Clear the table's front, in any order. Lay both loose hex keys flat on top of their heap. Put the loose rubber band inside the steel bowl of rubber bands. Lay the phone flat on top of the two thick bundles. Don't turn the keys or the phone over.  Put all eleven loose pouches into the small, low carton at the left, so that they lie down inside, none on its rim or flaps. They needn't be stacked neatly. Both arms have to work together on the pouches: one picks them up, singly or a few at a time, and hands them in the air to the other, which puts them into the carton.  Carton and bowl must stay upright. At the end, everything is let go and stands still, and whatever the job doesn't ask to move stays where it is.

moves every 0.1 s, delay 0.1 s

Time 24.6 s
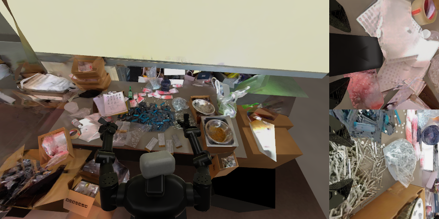C550 R553803467500559581600500500069e566744332 L350810436444576533543493590092e403734336

L502500501
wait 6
L500502500
L500503500500499500500
L500504499
L500503500500499500500
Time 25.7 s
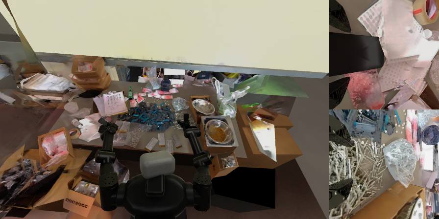C550 R553803467500559581600500500069e566744332 L351811436444576533543493590092e404734336

L499503500
L499503500
L499503500
L499503500
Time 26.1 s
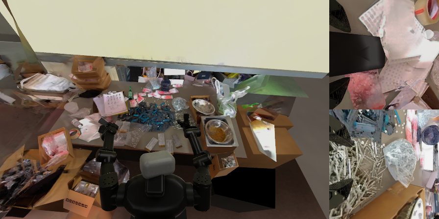C550 R553803467500559581600500500069e566744332 L351813436444576532542493590092e405733337

L500503501
L500502501
L500503500
L499503500
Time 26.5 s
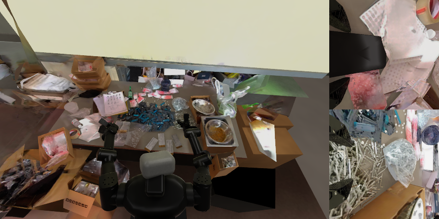C550 R553803467500559581600500500069e566744332 L351814437444576532542493590092e406731339

L499503500
L499503500
L499503500
L500503500
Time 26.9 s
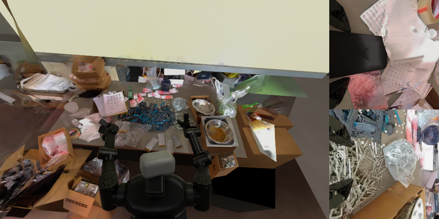C550 R553803467500559581600500500069e566744332 L351816436444576533542493590092e408729341

L500502500
L500503500
L499503500
L499504500
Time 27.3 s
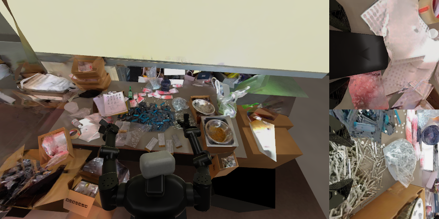C550 R553803467500559581600500500069e566744332 L351816437443576533542492590092e410728342

L500505498501500500500
L500505498
L500500500
hold
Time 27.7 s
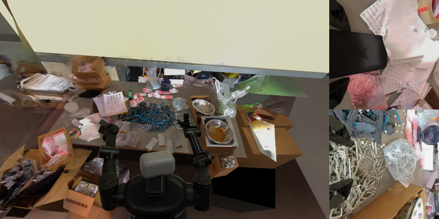C550 R553803467500559581600500500069e566744332 L350816437443575534542491590093e410728342

hold
hold
L499499500
L499497500
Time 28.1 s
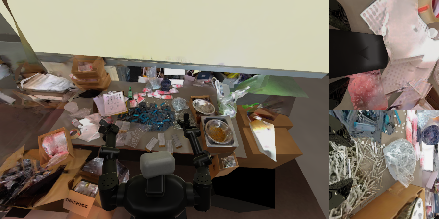C550 R553803467500559581600500500069e566744332 L351816437443575534542491590093e410728342

L499497500501499500470
L499498500501499501470e492515489
L499499500501500501474e492514490
L502503498501498497477e494508493
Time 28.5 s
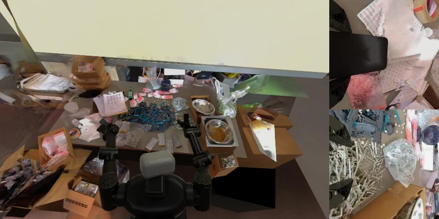C550 R553803467500559581600500500069e566744332 L350815437442574534543492590086e409729341

L497500499500500501477
L498500499500500500477
L499481499
L499462499
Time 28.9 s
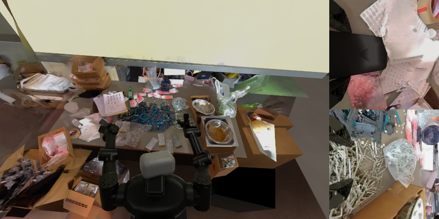C550 R553803467500559581600500500069e566744332 L351815437443576533542492591086e407732339

L496448504
L497447504e477499489
L498448503e480493493
L494447502501501503490
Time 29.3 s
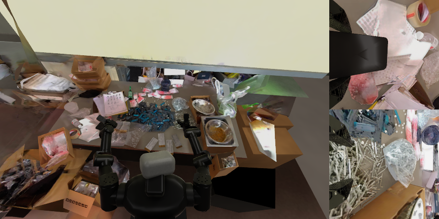C550 R553803467500559581600500500069e566744332 L352798436444576533541491591086e400737332

L498467503
L497485503
L498498500
L498499500
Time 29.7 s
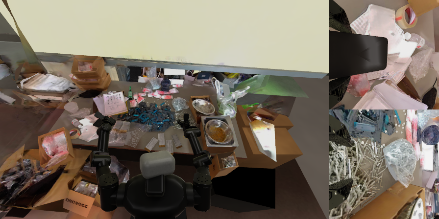C550 R553803467500559581600500500069e566744332 L351787437444575534542491590086e396735331

L498498500
L499498501
L499498501
L499498501
L499497501
L499497501
L499498501
L499498501
L499498501
L499498500
L499498500
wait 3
L498495503501501501490e498499500
L498484511504506504490e490497495
L501470520508514507490e479495488
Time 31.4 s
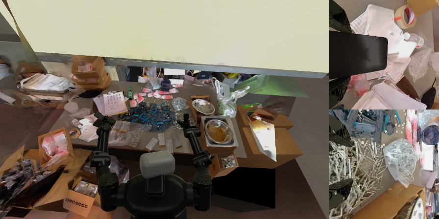C550 R553803467500559581600500500069e566744332 L350786438443574536544490589086e395735330

L509462522509521509490e470493481
L524469517507527510490e465490476
L543484507503532509490e463486472
L558508489497534506490e463483469
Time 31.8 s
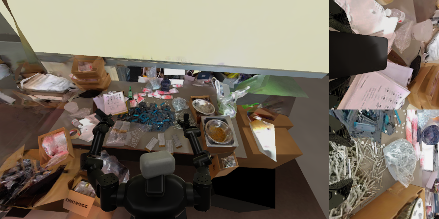C550 R553803467500559581600500500069e566744332 L358773446452563561571486569086e384731322

L564529469492533503490e465481467
L562544452489530501490e469481467
L554549442487526499490e475481470
L541543445488519498490e482484477
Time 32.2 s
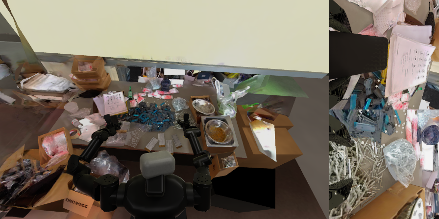C550 R553803467500559581600500500069e566744332 L384784434482569570594492532086e371724311

L523527462492510498490e489490486
L509511484496504499490e496496494
L501502497
hold
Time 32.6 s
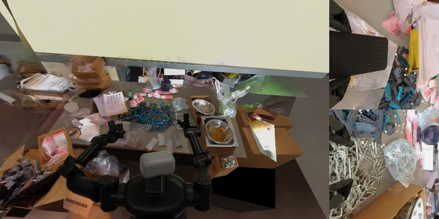C550 R553803467500559581600500500069e566744332 L393793421492576565598493520086e367720305

hold
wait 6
L500506500
L500512500
L501511499
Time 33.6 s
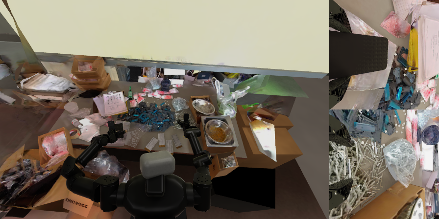C550 R553803467500559581600500500069e566744332 L392794422492576565598493520086e367721305

L502512498
L501513500
L501512499500500500514
L501507498500500500507
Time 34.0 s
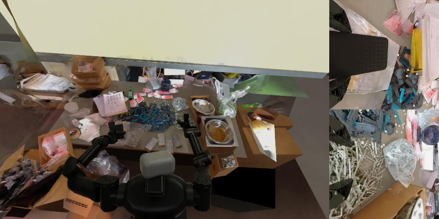C550 R553803467500559581600500500069e566744332 L392798422492576565598493520086e368722305

L500502499500500500506
L501502498
L501502498
L501502498
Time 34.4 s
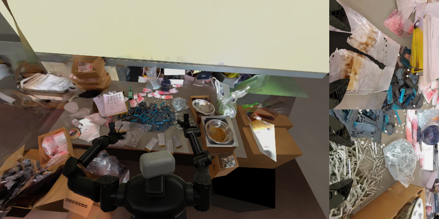C550 R553803467500559581600500500069e566744332 L392798422492575565598492520092e368722305

L501503498
L501503498
L501485498
L501467498
L499454502501500500484
L499454502501500500484
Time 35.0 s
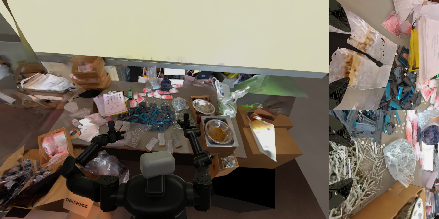C550 R553803467500559581600500500069e566744332 L393791421493576565598492520092e366720305

L499473501500500501486
L500490501501500501493
L501502498
L501503498
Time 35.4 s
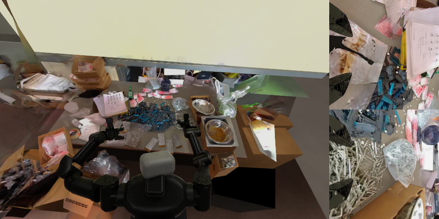C550 R553803467500559581600500500069e566744332 L392781422492575565598493520076e365716305

L499502499
L500502499
L500502499
L500502499
L500502499
L500502499
L500502499
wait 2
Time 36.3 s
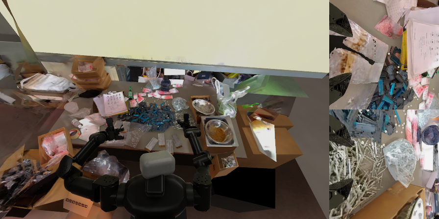C550 R553803467500559581600500500069e566744332 L393781421492575565598493520076e365716305

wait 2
L509503499501503501500e500500500
L536509495504511502500e500501499
L570515485506520502500e500503498
L593518472507525501500e500504497
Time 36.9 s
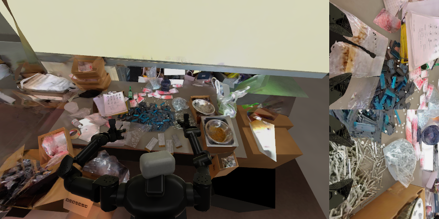C550 R553803467500559581600500500069e566744332 L401783421497572569599494510076e365717304

L592514464507525499500e500503497
L566509469504518498500e499502497
L528503484501507499500e499500498
L505500497
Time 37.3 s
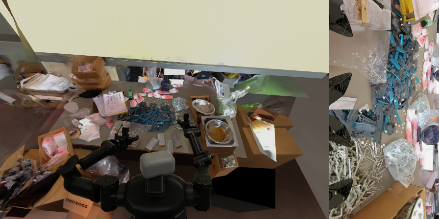C550 R553803467500559581600500500069e566744332 L432788410518566573598494482076e365718303

L499498501
hold
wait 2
L507505500501502499500e502503502
L527520498503507500500e507512508
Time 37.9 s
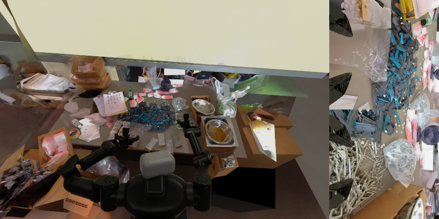C550 R553803467500559581600500500069e566744332 L432788410518566573598494481076e366719304

L552538491504514501500e515524515
L576549479505520501500e522530519
L583547469506522500500e524530519
L577539464505522500500e522525515
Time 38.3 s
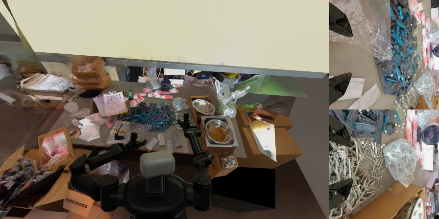C550 R553803467500559581600500500069e566744332 L454800406533559574592498461076e371726309

L552525472503515500500e516517510
L522511487501506500500e507507504
L505504497
hold
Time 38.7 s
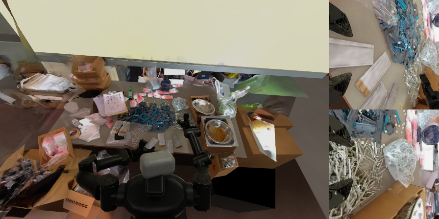C550 R553803467500559581600500500069e566744332 L472809397545557569584500445076e376732312

hold
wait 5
L500501501
L500503501
L500504501500501500500
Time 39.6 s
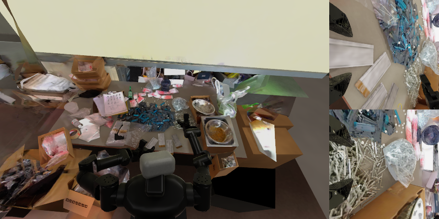C550 R553803467500559581600500500069e566744332 L472809398545556569584500445076e377733313

L500504501
L499504501
L500504500
L500505499
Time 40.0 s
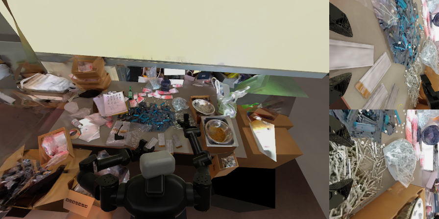C550 R553803467500559581600500500069e566744332 L472810398546556569583500445076e377733313

L500506499
L500505499
L500504499499501500500
L500505499
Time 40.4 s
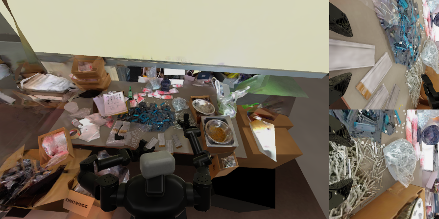C550 R553803467500559581600500500069e566744332 L472812398546556569583500444076e378734313

L499505500
L500505499
L500505498
L500505498
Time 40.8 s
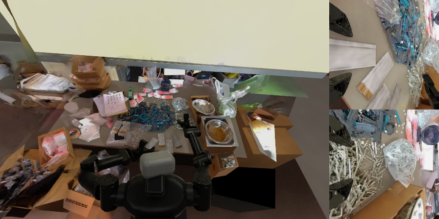C550 R553803467500559581600500500069e566744332 L472813399546556568583500444076e378734313

L500505499
L500505499
L500506499
L500506499
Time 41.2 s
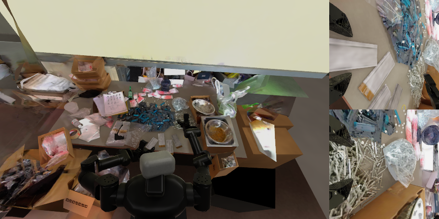C550 R553803467500559581600500500069e566744332 L472814399546556568583500444076e378735313

L500505499
L500505498
L499506498
L499507497
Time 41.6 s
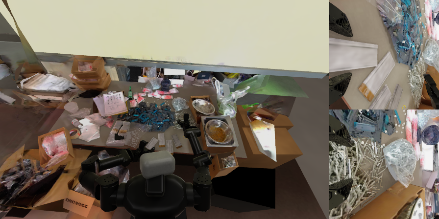C550 R553803467500559581600500500069e566744332 L472815399547556569583500444076e379735313

L500500500500500500500
hold
hold
hold
L500501499500500500468
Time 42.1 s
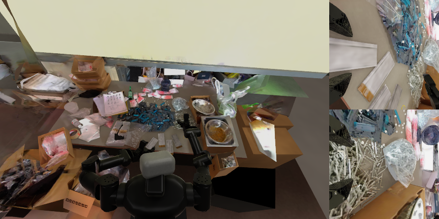C550 R553803467500559581600500500069e566744332 L472815399547555569583500444076e379736313

L500501500500500500468
L499502500500500500473
L498504498499500501488
L498504498499500501488
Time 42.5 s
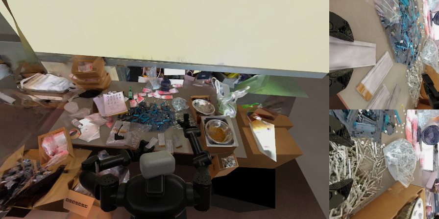C550 R553803467500559581600500500069e566744332 L473814400547555569583500444057e379735313

L498504498499500501488
L498489498
L498474498
L499477501
L500488503
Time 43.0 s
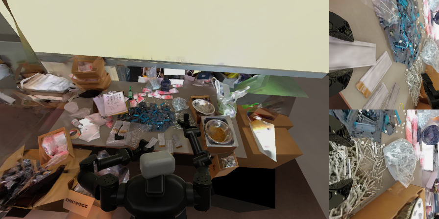C550 R553803467500559581600500500069e566744332 L472809399547556568583500444057e377733313

hold
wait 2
L500500501500498500490e501502500
L502500504501495499490e505506501
L506500507502491499490e510512503
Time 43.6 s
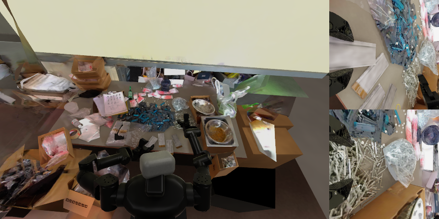C550 R553803467500559581600500500069e566744332 L472808400545556570584500446057e377733313

L507501509502486499490e516517505
L507501508502483498490e520521505
L506502504501481498490e522523503
L503505499500479498490e524524502
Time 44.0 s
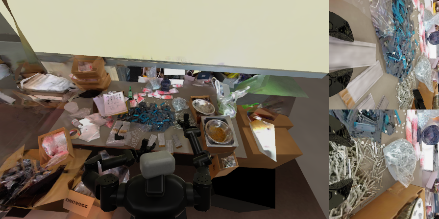C550 R553803467500559581600500500069e566744332 L472808404529553580594502465057e383739315

L503506494499479498490e525523501
L501508490497481499490e524521499
L500507488496484499490e521518498
L499505489497487499490e516514498
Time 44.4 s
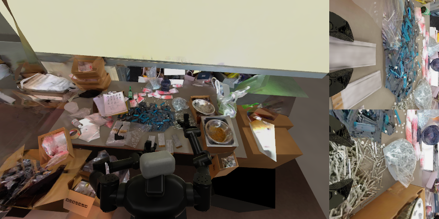C550 R553803467500559581600500500069e566744332 L472810401505554584600501493057e392748315

L500504492498492499490e510509498
L501503496499497499490e505504499
hold
hold
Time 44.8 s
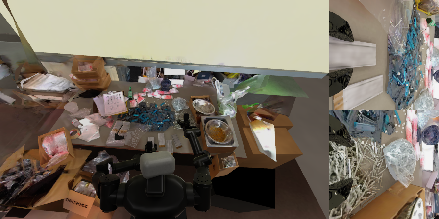C550 R553803467500559581600500500069e566744332 L471811399498556583600500503057e396751315

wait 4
L501504500
L501507500
L501509500
L500509500
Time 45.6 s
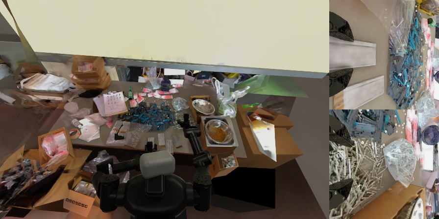C550 R553803467500559581600500500069e566744332 L471813399497556583600499503057e396751315

L500505500
L500503499499500501520
L500502498499500501520
L501501499500500500517
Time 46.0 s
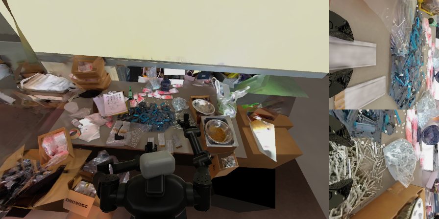C550 R553803467500559581600500500069e566744332 L471814399497556583600500504064e397752314

L500500500500500500508
hold
hold
hold
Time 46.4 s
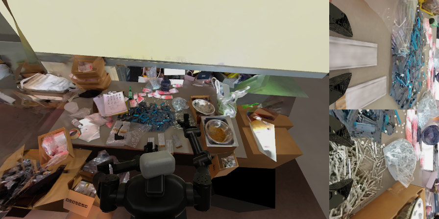C550 R553803467500559581600500500069e566744332 L471815399497557582600500504076e397752314

hold
L500485501
L500470501
L500474503
L500489502
hold
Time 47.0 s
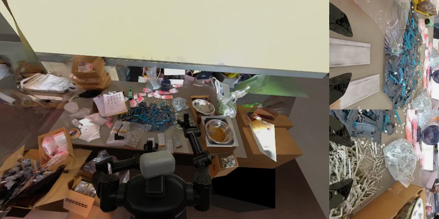C550 R553803467500559581600500500069e566744332 L472807399497556582600499504076e395749316

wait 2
L499499500e498498501
L497497501499500499500e496494503
L493493502498498497500e492488507
L489488503496497495500e488482510
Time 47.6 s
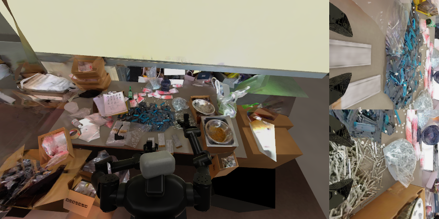C550 R553803467500559581600500500069e566744332 L471807399497558581600499504076e394748317

L484486502495496495500e484477511
L478484502494494495500e482472512
L473484499492492495500e480468511
L467483497491490495500e478464509
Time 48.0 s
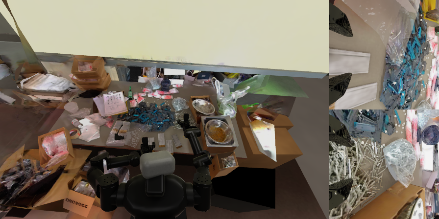C550 R553803467500559581600500500069e566744332 L463803398496566575599492512076e388738321

L461483494491488495500e477461506
L456484490489485495500e477460502
L453485484488483495500e477460497
L452484480488482495500e478462493
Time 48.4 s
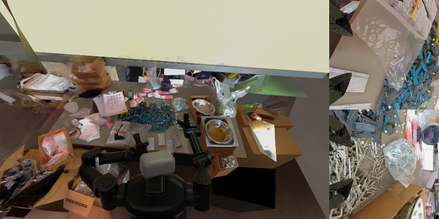C550 R553803467500559581600500500069e566744332 L447798393489579561593488533076e379724322

L453486474488481496500e479464489
L456486471488480496500e481468486
L461488467488480496500e483472484
L465489466489480496500e485476482
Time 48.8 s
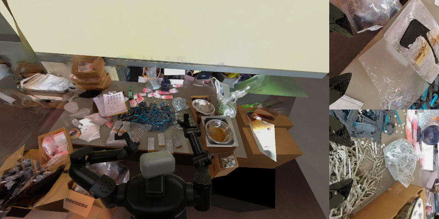C550 R553803467500559581600500500069e566744332 L429794381480590540579491560076e371710318

L472490466489482496500e487480482
L478492469490485496500e489484483
L484493475493487496500e491488485
L489495481495490497500e494492489
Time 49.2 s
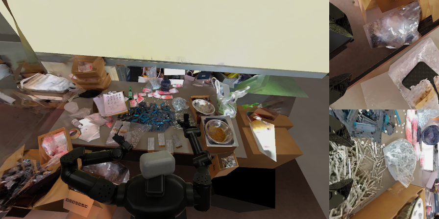C550 R553803467500559581600500500069e566744332 L419791367479596519562498578076e366703311

L495496489498495499500e497496494
L498498497e499499498
hold
hold
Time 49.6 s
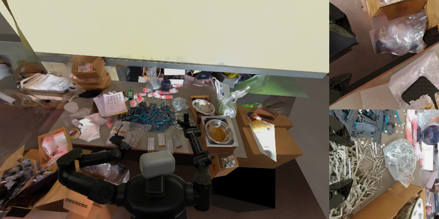C550 R553803467500559581600500500069e566744332 L417790362479597515557500582076e364701309

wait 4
R500499499e501501499
R499498497502500498500e503504495
R498497494504500496500e507508490
R493499488504500495500e509511486
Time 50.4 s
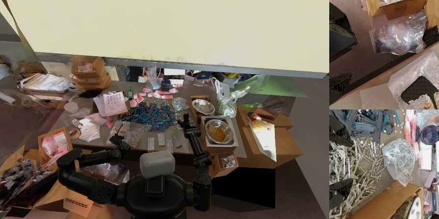C550 R554802467501557582600499500069e567745330 L417790362479597515557499582076e364701309

R488500482505500494500e511514481
R480500475506500495500e514516477
R473504465505499496500e516516473
R466507455504498497500e517516470
